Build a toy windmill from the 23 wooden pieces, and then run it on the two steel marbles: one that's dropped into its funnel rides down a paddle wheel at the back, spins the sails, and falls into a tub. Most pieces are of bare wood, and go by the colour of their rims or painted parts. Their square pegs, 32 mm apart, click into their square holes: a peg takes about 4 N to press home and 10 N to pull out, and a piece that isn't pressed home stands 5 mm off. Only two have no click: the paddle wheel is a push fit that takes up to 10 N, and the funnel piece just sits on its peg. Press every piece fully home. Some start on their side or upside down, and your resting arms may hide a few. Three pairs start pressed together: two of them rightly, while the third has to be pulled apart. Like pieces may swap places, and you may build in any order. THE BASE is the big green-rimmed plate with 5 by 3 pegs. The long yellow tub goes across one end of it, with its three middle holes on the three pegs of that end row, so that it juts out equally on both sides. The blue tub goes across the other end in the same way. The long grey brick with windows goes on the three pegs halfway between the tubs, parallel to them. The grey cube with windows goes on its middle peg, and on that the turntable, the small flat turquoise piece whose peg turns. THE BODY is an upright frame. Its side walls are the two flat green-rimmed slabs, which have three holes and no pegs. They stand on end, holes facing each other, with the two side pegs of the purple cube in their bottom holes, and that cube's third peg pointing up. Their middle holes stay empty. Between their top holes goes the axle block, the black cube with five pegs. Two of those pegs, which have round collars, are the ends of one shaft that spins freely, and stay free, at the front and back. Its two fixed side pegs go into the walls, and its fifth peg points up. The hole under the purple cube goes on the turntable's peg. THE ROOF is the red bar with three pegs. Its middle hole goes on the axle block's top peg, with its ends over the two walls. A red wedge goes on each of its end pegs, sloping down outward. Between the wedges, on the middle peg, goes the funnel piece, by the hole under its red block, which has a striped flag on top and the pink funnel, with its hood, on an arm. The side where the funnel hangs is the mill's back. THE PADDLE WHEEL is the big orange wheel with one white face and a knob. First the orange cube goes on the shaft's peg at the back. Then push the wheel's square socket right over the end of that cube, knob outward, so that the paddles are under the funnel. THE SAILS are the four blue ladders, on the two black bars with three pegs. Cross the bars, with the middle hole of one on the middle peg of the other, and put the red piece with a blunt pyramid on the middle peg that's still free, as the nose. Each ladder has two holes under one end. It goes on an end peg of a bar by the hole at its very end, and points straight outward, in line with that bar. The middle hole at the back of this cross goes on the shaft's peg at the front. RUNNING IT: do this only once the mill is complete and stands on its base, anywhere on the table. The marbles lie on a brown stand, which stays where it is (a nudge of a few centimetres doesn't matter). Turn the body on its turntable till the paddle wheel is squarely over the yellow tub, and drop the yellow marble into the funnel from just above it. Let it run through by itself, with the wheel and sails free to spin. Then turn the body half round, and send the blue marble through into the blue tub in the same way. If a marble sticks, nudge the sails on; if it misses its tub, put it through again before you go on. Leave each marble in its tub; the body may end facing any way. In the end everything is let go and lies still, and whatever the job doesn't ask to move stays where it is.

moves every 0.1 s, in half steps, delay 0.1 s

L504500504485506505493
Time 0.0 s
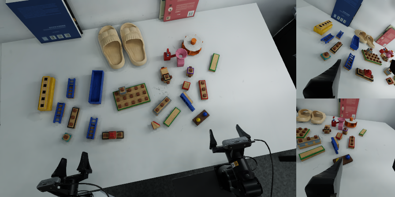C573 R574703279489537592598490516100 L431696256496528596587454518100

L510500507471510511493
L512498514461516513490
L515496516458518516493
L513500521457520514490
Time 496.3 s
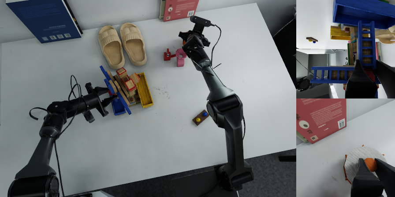C573 R557708391525569568592504461024 L467696316572551548447495585031

R469376504518498531490
R460396482507494537490
R452418469500492541490
R442444462492488544490
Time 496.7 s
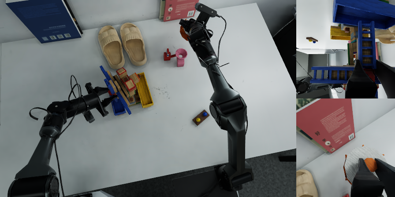C573 R552689391513567574590523463024 L467696316572551548447495585031

R436460460486486544490
R432470458485482543490
R428472457485480543490
R425472457486478542490
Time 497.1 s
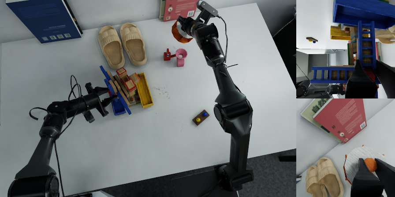C573 R543683386494572569585540465024 L467696316572551548447495585031

R422472455486476542490
R421470456486474542490
R419470455486474542490
R422470455487472540490
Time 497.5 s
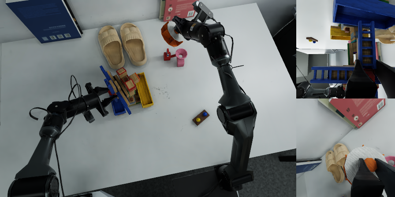C573 R530678378467573559575558470024 L467696316572551548447495585031

R422462455489472541490
R428462452489472541490
R429464447486472542490
R436474440483474539490
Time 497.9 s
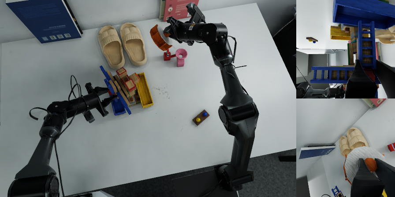C573 R519673370443567548564572475024 L467696316572551548447495585031

R441482437479474538490
R449496431474476536490
R456502427470478535490
R462514426466482534490
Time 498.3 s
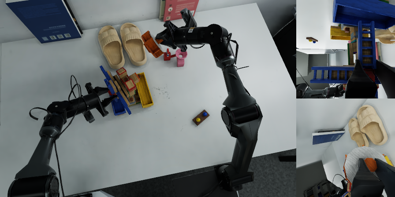C573 R511670361427560534553580473024 L467696316572551548447495585031

R468522429464484532490
R475536436463488528490
R481544444466490525490
R486538459471494519490
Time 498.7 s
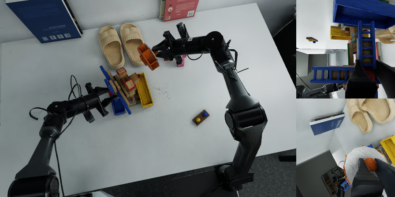C573 R506676349415551515541581458024 L467696316572551548447495585031

R488532469479496513490
R488526475485498508490
R488522478487498505490
R487518482489498506490
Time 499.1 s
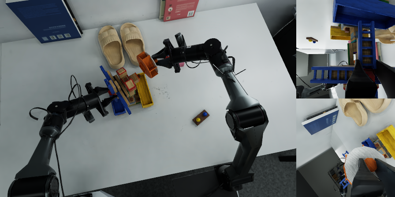C573 R505682344413548509537577449024 L467696316572551548447495585031

R484514485492498506490
R484514485493498504490
R485514486493498504490
R485510489493498504490
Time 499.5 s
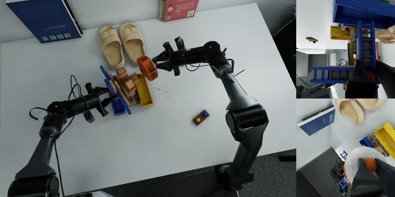C573 R505685343413548507537575445024 L467696316572551548447495585031

R483502489496498504490
R478498488
R480500489
R484498493
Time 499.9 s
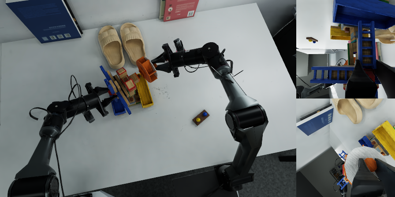C573 R504686341413548506537574444024 L467696316572551548447495585031

R487496496
R487496496
R487496496
R490496496
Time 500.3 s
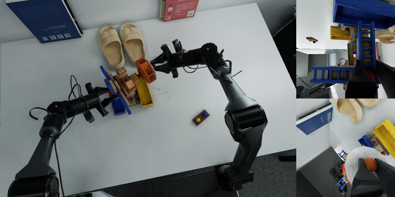C573 R503686341412548505537574444024 L467696316572551548447495585031

R491498497
R494500497
R496500499
hold
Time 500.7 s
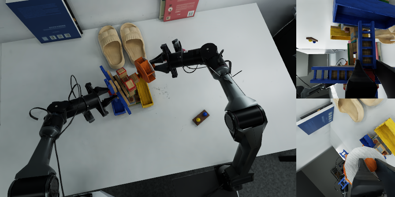C573 R503686341412547506536575444024 L467696316572551548447495585031

hold
R497508497
R497516494
R497520494
R496522493
R498518496
R500512500
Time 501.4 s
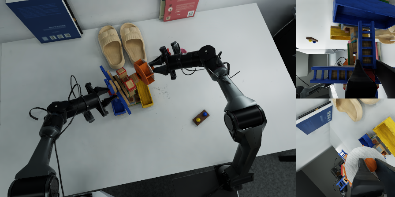C573 R502688340411546505536574443024 L467696316572551548447495585031

R500506500
R500504500
R500502500
hold
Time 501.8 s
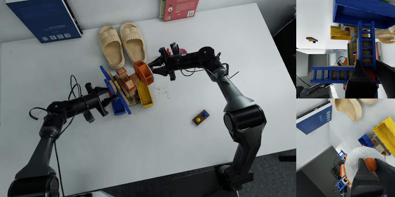C573 R501689339411546505536574444024 L467696316572551548447495585031

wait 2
R503500503
hold
R507502504
R513502507
R512502505
R507500504
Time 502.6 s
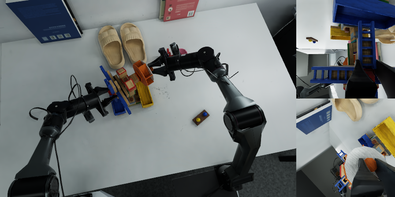C573 R501689339412546505536575444024 L467696316572551548447495585031

R503500500
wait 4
R499500499
R497500497
R496500496
R494500495
R491500495
R491500495
R488500492500502500490
R487500491500506500490
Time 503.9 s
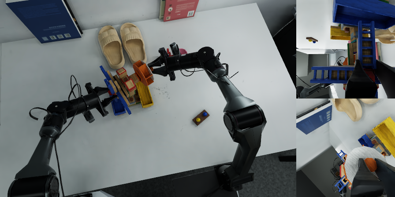C573 R501690339412546505536575444024 L467696316572551548447495585031

R487500491501508501490
R485500489501508501490
R477498478500500503490 L507498498
R475496474500494503490 L511496497500502500490
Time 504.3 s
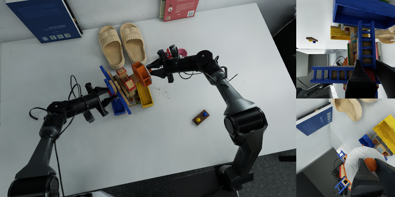C573 R499690337412546508534575443024 L467696316572551548447495585031

R476496473497490503490 L513494498
R476496473497490503490 L511494500
R478496474497490503490 L511496500
R478496474497490503490 L511496500
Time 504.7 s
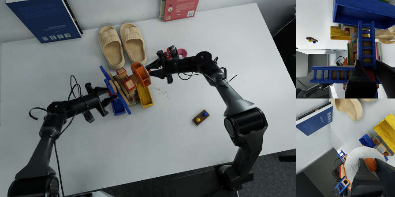C573 R499690337412546509533575443024 L467696316571551548447494585031

R478496474497490503490 L511494500
R478496474497490503490 L511494500
R478496474497490503490 L511496500
R479496475499492501490 L510496498
R481496477499492501490 L510496498
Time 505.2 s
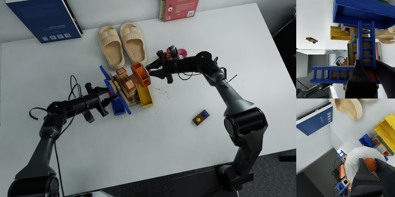C573 R499690337412546509533575443024 L467696316571551548447494585031

R482496478499492501490 L508496500
R491498483499494501490 L508496500
R495498490 L506498500
R500498494500498500490 L503500500
R503500500 L500500500
R507500504501502499490 L497502500
R509500508 L497502500500500500490
R513502512501504499490 L494504500
R513500512 L494504500
R513500512 L494502500
R513502512 L494504500
R513500512 L494504500
R513500512 L494502500
R512502511 L494504500
R512500511 L494502500
R510500510 L494502500
R510500510 L494502500
R510500510 L494502500
R507500510 L496502502
R506500508 L497502500
R504500507
R504500507
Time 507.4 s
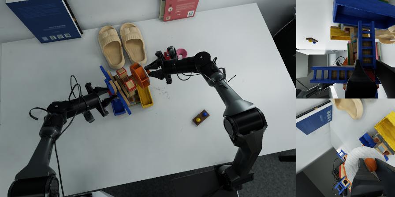C573 R498690336412546508534575443024 L467696316571551548447494585031

R504500507
R503500506
R503500506
R503500506
R503500506
R503500506
R503500506
R503500506
R502500504
R503502503
R503502503
R503502503
R503502503
R503500503
hold
R503502503
R504504501499498499490
R504502501500498500517
R504502501500500500517
R503502500500500500511
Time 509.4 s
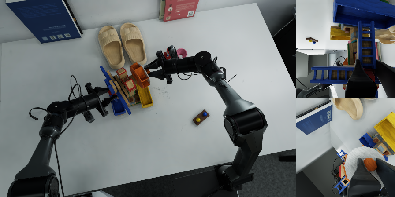C573 R499689337412546509534575443034 L467696316571551548447494585031

R493504493
R490504490
R490504490
R526478481
R564454469
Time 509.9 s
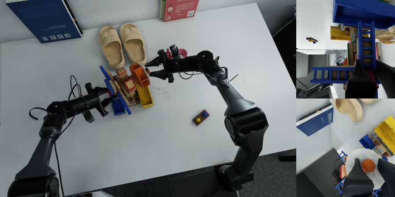C573 R500689338412546509533575443039 L467696316571551548447494585031

R556460473
R536480485
R514502491
R507510493496498496500
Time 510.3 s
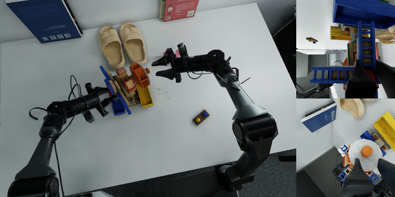C573 R506682335411544509532577445039 L467696316571551548447494585031

R507510493496498496500
R505508494
R506506497
R504504498
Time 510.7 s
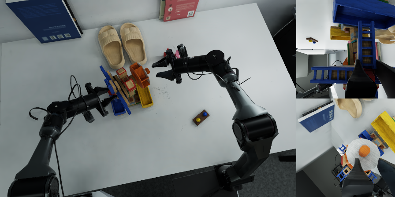C573 R506683334411546508534576444039 L467696316571551548447494585031

R503502500
hold
hold
hold
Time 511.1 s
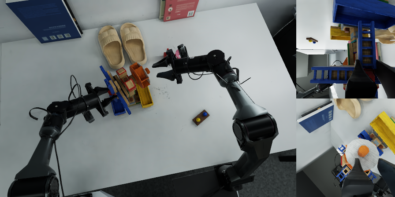C573 R507683334412546508534575443039 L467696316571551548447494585031

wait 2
L499500501500500500517
L500500500500500500517
L500500500501500499511
hold
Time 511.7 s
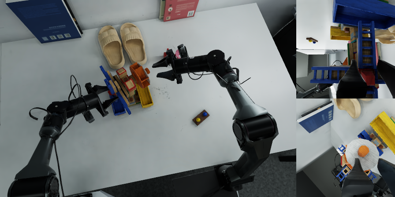C573 R507683334412546508534575443039 L467696316571551548447494585046

hold
hold
L478468482
L456434465499500501500
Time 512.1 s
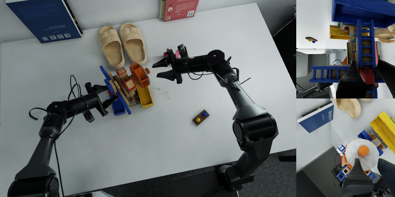C573 R507683334412546508534575443039 L467695316572550549447494585047

L464444469
L481470479
L496494493
hold
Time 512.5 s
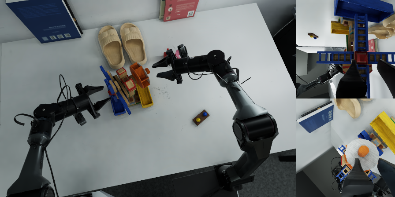C573 R507683334412546508534575443039 L461687312571550549446494584047

hold
hold
hold
hold
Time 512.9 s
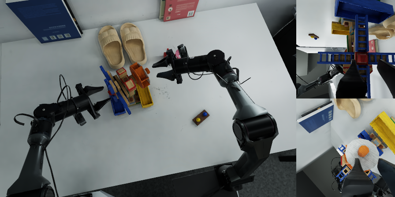C573 R507683334412546508534575443039 L461687312571551549447494584047

hold
hold
hold
R504514507508500486500
R510526515513500471500
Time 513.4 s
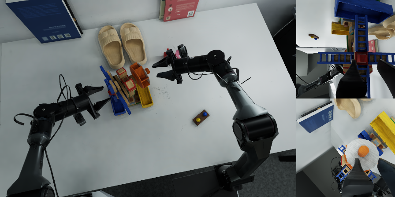C573 R507683334412547507535575443039 L461687312571551549447494584047

R518534525520502461500
R520536535524504457500
R523534540527506457500
R524532544528506458500
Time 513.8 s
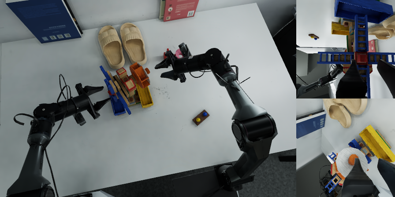C573 R511690336423563511550570450039 L461687312571551549447494584047

R529528549528506458500
R530524550530506459500
R532522554530506459495
R532522557531506461495
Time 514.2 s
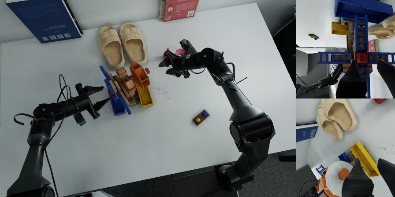C573 R517694342441577522566562458038 L461687312571551549447494584047

R532520557531504461500
R530516558533504462500
R528514558535502462500
R526510557535500462500
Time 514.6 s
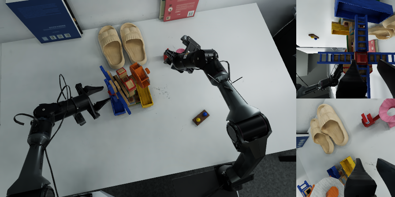C573 R523699349460585535578552465035 L461687312571551549447494584047

R522508556535496462500
R519508553534494463500
R512508552536492465495
R507506551536488465495
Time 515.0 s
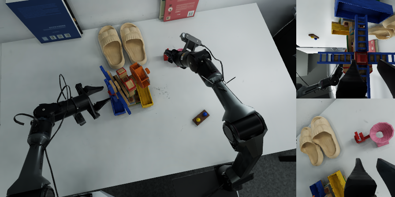C573 R529701357478585548589538474034 L461687312571551549447494584047

R499510545533484465500
R493518540531482464500
R483524533529478466500
R477526528526476469500
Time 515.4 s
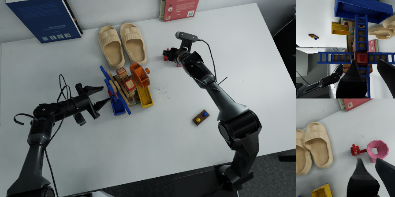C573 R531703363491579561597522486031 L461687312571551549447494584047

R477520519520478478500
R475518512515482484500
R473514508511484488500
R473516508510484490500
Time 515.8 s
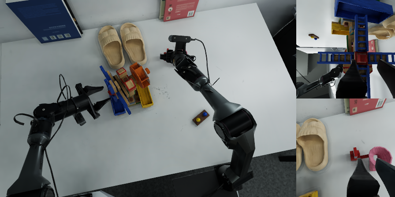C573 R529706366495574568600509497031 L461687312571551549447494584047

R473518505508484491500
R473518505508484491500
R472518504508484491500
R476514502505488494500
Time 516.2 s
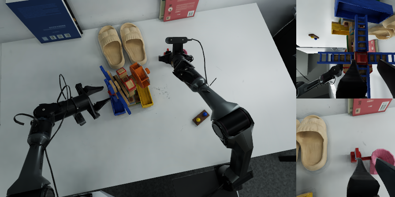C573 R528709367495571570600503503031 L461687312571551549447494584047

R477510501503492497500
R482506499503494500500
R483504501501494501500
R483504501501494501500
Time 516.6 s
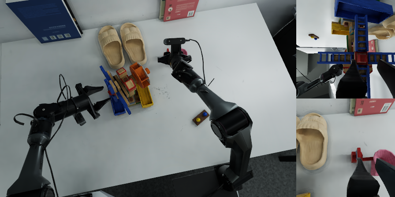C573 R527710367495571571600501505031 L461687312571551549447494584047

R482504499501494501500
R484502499
R490500499
R494500500
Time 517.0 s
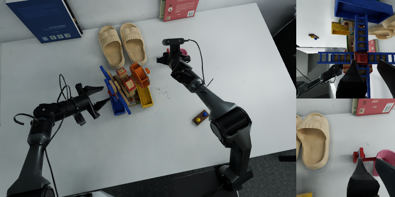C573 R526710367494570571600502507031 L461687312571551549447494584047

hold
hold
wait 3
R502518513
R501536525
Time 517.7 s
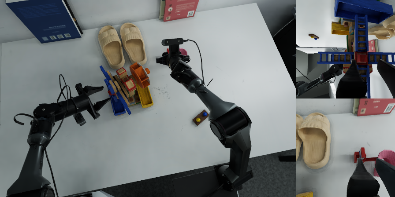C573 R525711367493570571600502508031 L461687312571551549447494584047

R498540528
R501534528
R507524525
R507516525
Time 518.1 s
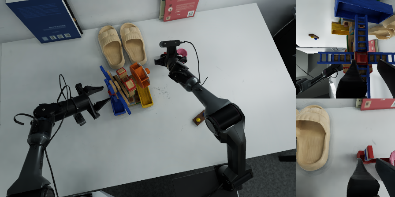C573 R524719370493571570600501510031 L461687312571551549447494584047

R506506520
R508498515
R509492511504502501469
R507490510504502501469
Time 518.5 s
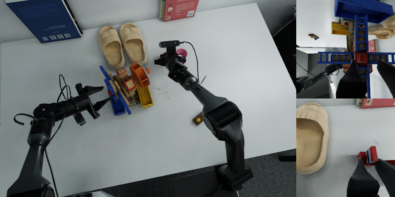C573 R524721371493571570600501510023 L461687312571551549447494584047

R509490508503502500485
R507490507501502501493
R507492507501502501493
R506492505501502501493
